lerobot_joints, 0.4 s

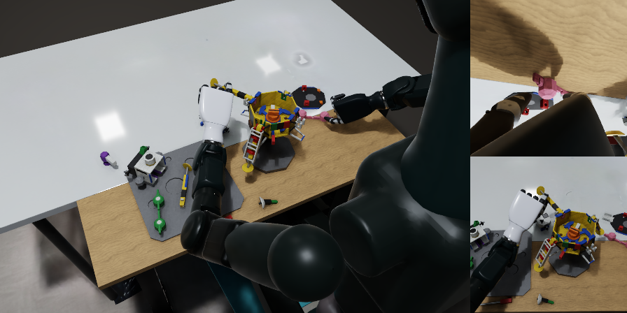R joints -55 -59 88 20 -112 11 -30, 499 -277 40, 62 18 -76, -27 96 0, 40, tips -29 50 215, -21 105 208, -28 67 143, -46 80 131, -69 89 130. L joints -43 14 -35 38 78 7 49, 603 34 187, 77 -62 -17, 14 -9 99, 11, tips 9 78 217, 3 111 213, 16 73 153, 34 84 140, 58 94 142. Camera -140 383 901, 56 -28 -78, -45 -89 0
{"right_j1.pos": -55.3, "right_j2.pos": -58.6, "right_j3.pos": 88.1, "right_j4.pos": 19.9, "right_j5.pos": -112.2, "right_j6.pos": 10.8, "right_j7.pos": -29.5, "right_grip.pos": 42, "right_thumb_x.pos": -28.6, "right_thumb_y.pos": 49.9, "right_thumb_z.pos": 215.1, "right_index_x.pos": -21.2, "right_index_y.pos": 105.2, "right_index_z.pos": 208.5, "right_middle_x.pos": -27.9, "right_middle_y.pos": 66.7, "right_middle_z.pos": 143.0, "right_ring_x.pos": -45.8, "right_ring_y.pos": 80.1, "right_ring_z.pos": 131.0, "right_little_x.pos": -69.2, "right_little_y.pos": 89.4, "right_little_z.pos": 129.7, "left_j1.pos": -42.6, "left_j2.pos": 14.2, "left_j3.pos": -35.1, "left_j4.pos": 38.4, "left_j5.pos": 78.1, "left_j6.pos": 7.2, "left_j7.pos": 48.5, "left_grip.pos": 11, "left_thumb_x.pos": 9.2, "left_thumb_y.pos": 78.1, "left_thumb_z.pos": 216.6, "left_index_x.pos": 2.6, "left_index_y.pos": 110.9, "left_index_z.pos": 212.6, "left_middle_x.pos": 15.7, "left_middle_y.pos": 73.3, "left_middle_z.pos": 152.6, "left_ring_x.pos": 34.2, "left_ring_y.pos": 84.0, "left_ring_z.pos": 140.3, "left_little_x.pos": 58.2, "left_little_y.pos": 94.3, "left_little_z.pos": 142.2}

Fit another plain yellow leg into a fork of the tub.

{"right_j1.pos": -55.3, "right_j2.pos": -58.6, "right_j3.pos": 88.1, "right_j4.pos": 19.9, "right_j5.pos": -112.2, "right_j6.pos": 10.8, "right_j7.pos": -29.5, "right_grip.pos": 50, "right_thumb_x.pos": -28.7, "right_thumb_y.pos": 50.5, "right_thumb_z.pos": 215.0, "right_index_x.pos": -21.3, "right_index_y.pos": 104.9, "right_index_z.pos": 208.4, "right_middle_x.pos": -27.9, "right_middle_y.pos": 66.7, "right_middle_z.pos": 143.0, "right_ring_x.pos": -45.7, "right_ring_y.pos": 80.1, "right_ring_z.pos": 131.0, "right_little_x.pos": -69.1, "right_little_y.pos": 89.4, "right_little_z.pos": 129.7, "left_j1.pos": -42.2, "left_j2.pos": 12.8, "left_j3.pos": -32.4, "left_j4.pos": 40.9, "left_j5.pos": 81.2, "left_j6.pos": 5.4, "left_j7.pos": 49.9, "left_grip.pos": 0, "left_thumb_x.pos": 9.1, "left_thumb_y.pos": 77.9, "left_thumb_z.pos": 216.7, "left_index_x.pos": 2.6, "left_index_y.pos": 110.9, "left_index_z.pos": 212.6, "left_middle_x.pos": 15.7, "left_middle_y.pos": 73.3, "left_middle_z.pos": 152.6, "left_ring_x.pos": 34.2, "left_ring_y.pos": 84.0, "left_ring_z.pos": 140.3, "left_little_x.pos": 58.2, "left_little_y.pos": 94.3, "left_little_z.pos": 142.2}
